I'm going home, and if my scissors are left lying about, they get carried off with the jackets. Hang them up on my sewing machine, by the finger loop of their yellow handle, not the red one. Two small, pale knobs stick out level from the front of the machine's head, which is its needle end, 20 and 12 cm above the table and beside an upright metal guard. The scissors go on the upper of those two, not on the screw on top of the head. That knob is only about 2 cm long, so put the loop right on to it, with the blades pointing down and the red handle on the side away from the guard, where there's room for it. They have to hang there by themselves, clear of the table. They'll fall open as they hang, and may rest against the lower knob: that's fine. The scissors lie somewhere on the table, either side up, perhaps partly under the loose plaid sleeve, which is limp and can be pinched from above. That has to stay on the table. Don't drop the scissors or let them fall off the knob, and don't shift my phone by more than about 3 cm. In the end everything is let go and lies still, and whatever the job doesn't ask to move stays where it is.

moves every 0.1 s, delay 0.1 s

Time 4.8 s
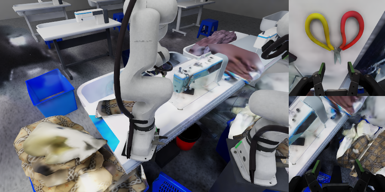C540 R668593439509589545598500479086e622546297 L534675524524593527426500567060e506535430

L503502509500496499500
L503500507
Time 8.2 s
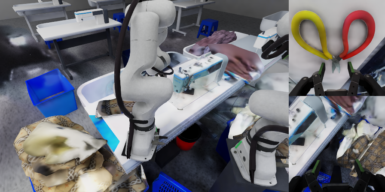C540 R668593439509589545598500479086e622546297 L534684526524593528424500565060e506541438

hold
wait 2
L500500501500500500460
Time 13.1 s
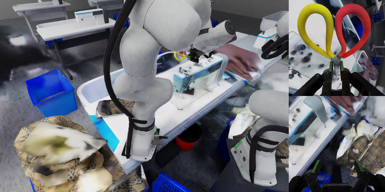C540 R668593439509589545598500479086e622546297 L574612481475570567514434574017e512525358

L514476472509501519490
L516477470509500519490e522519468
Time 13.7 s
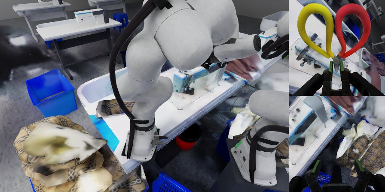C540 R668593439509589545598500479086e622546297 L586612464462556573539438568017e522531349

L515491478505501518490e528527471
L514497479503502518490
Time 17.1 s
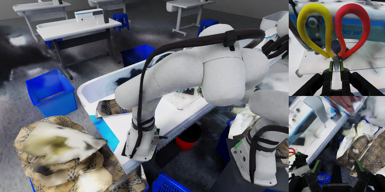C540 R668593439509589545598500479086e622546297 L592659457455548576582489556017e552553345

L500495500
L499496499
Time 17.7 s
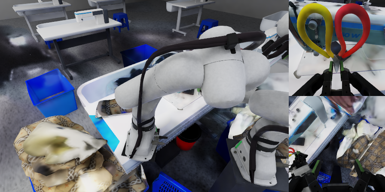C540 R668593439509589545598500479086e622546297 L592658457455546576582487556017e552553344

L498500498
L498501499
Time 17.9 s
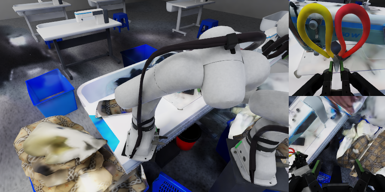C540 R668593439509589545598500479086e622546297 L592658457455546576582487556017e552553344

L498501500
L498501500
L498501499
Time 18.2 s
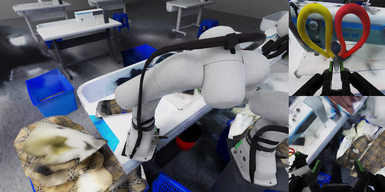C540 R668593439509589545598500479086e622546297 L592658457455546576582487556017e552553344

hold
hold
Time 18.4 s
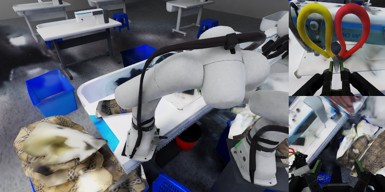C540 R668593439509589545598500479086e622546297 L591658457454546576582488556017e551553344

hold
hold
hold
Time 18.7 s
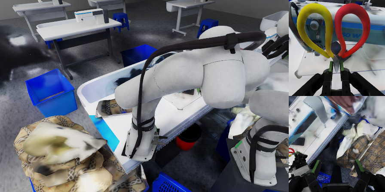C540 R668593439509589545598500479086e622546297 L591658457455546576582488556017e551553344

hold
hold
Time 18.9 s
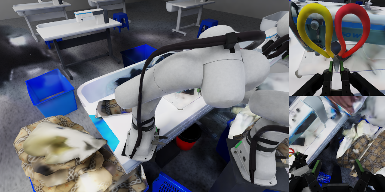C540 R668593439509589545598500479086e622546297 L591658457455547576582488556017e551553344

hold
hold
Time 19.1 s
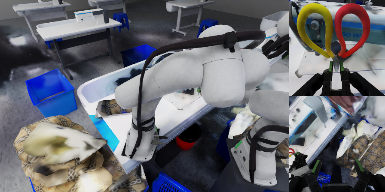C540 R668593439509589545598500479086e622546297 L591658457454547576582488557017e551553345

hold
L493506502499498501490
L487512503499496502490
L487512503499496502490
L488511506499497501490
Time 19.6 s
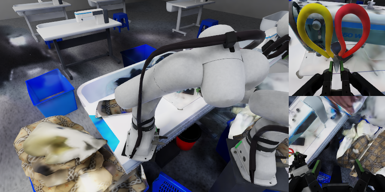C540 R668593439509589545598500479086e622546297 L588659457453546575581489558017e551553345

L490509508
L492508511
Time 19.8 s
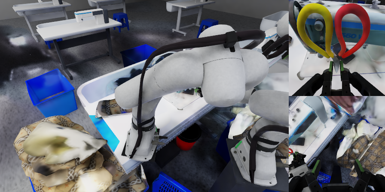C540 R668593439509589545598500479086e622546297 L586659458452546574580490559017e552553345

L493507512
L496506511
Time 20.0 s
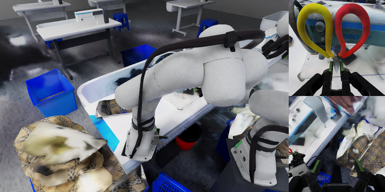C540 R668593439509589545598500479086e622546297 L585660459451547574580490559017e552553346

L496505511
L496503512
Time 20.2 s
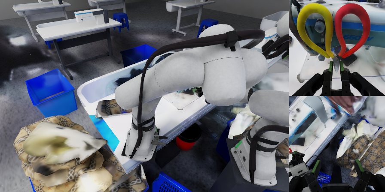C540 R668593439509589545598500479086e622546297 L585660460451547573580490560017e552553346

L497503510
L497504509
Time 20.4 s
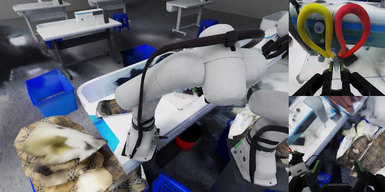C540 R668593439509589545598500479086e622546297 L584660460451548573579489560017e552552346

L497506508
L498507507
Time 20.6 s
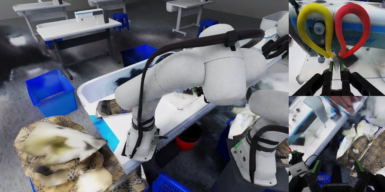C540 R668593439509589545598500479086e622546297 L583661461451548573579489560017e552552346

L500508506
L500507506
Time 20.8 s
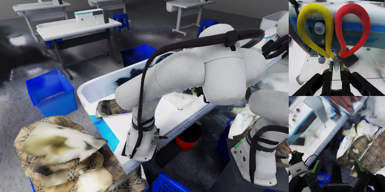C540 R668593439509589545598500479086e622546297 L583661461451548573579489560017e553552347

L500506505
L500506505
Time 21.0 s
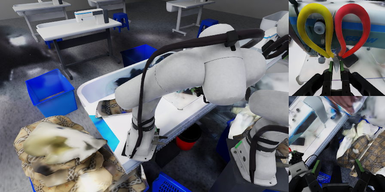C540 R668593439509589545598500479086e622546297 L583661461451548573580489560017e553553347

L500506505
L500506505
L500506505
L500505505
L501504505
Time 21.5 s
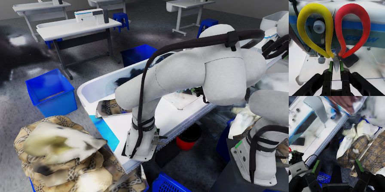C540 R668593439509589545598500479086e622546297 L583662462451548573580490560017e553553347

L502502503
L503501502
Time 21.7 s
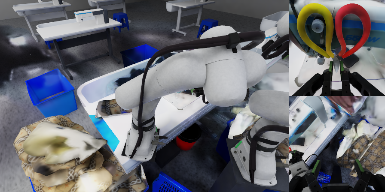C540 R668593439509589545598500479086e622546297 L583663462451547574580490559017e554554346

L503500500
L502500500
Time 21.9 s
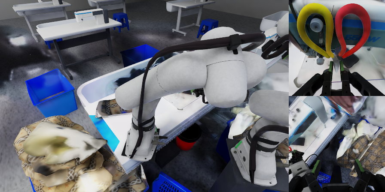C540 R668593439509589545598500479086e622546297 L583663462451546574580489559017e554555346

L502500499
L502500499
